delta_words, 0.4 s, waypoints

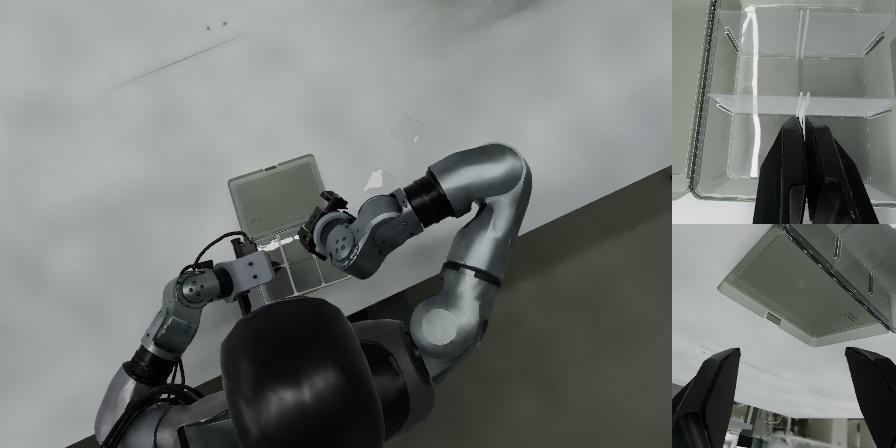R -31 729 98, -35 85 40, -53 17 -83, 58. L -101 815 15, 66 71 22, 32 0 -95, 1. Camera 864, 1 99 11, 100 -1 0

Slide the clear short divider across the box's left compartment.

R right 1 tipaway 0 open 2 L down 5 near 1 tipright 1 close 1
